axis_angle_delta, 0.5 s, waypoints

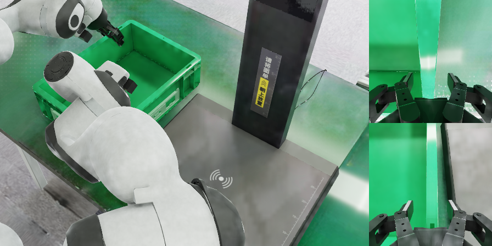R 525 374 102, 43 -2 -90, -5 -100 0, 55. L 762 640 97, 44 -3 -90, 5 100 0, 56. Camera 40 -168 949, 52 38 -77, 59 -81 0

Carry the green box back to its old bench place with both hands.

right position: -3.0 -0.4 5.7; rotation: -0.27 0.96 -0.12 0.7; gripper: 8.5
left position: -2.9 0.2 6.0; rotation: 0.51 0.84 -0.16 0.7; gripper: 8.5
